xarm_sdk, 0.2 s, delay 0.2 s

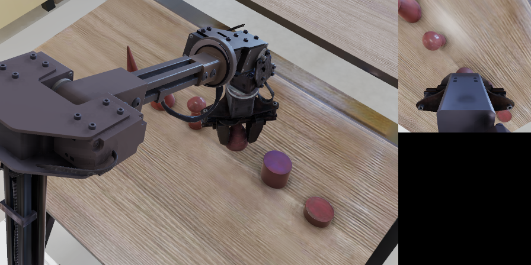R 358 11 55, 1 1 -100, 72 -69 0, 27. Camera 31 -188 586, 45 37 -81, 63 -78 0
arm.set_servo_cartesian([358.0, 10.8, 55.4, 180.0, -0.6, 46.1])
arm.set_gripper_position(455)

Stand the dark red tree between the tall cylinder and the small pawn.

arm.set_servo_cartesian([360.4, 14.6, 36.4, 179.9, -0.7, 47.2])
arm.set_gripper_position(0)
